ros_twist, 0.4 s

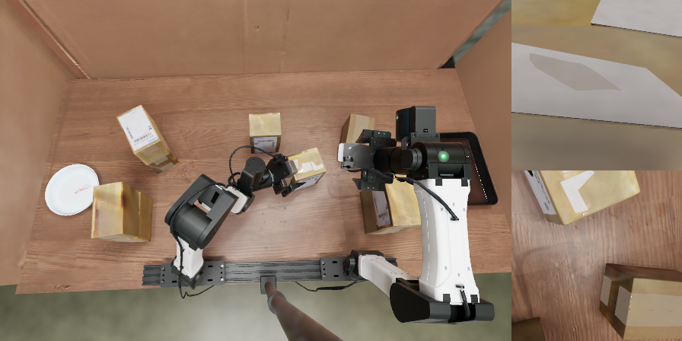R 266 -222 275, 35 21 -91, 93 -12 34, 93. L 306 -94 82, 28 -92 -26, -96 -29 0, 82. Camera 34 43 908, 32 0 -95, -3 -100 -1

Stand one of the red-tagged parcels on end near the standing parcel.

right_twist: {linear: {x: 0.030, y: 0.080, z: -0.051}, angular: {x: 0.01, y: 0.16, z: 0.37}}
right_gripper: {position: 0.093}
left_twist: {linear: {x: 0.003, y: -0.001, z: 0.015}, angular: {x: -0.02, y: -0.01, z: 0.00}}
left_gripper: {position: 0.094}
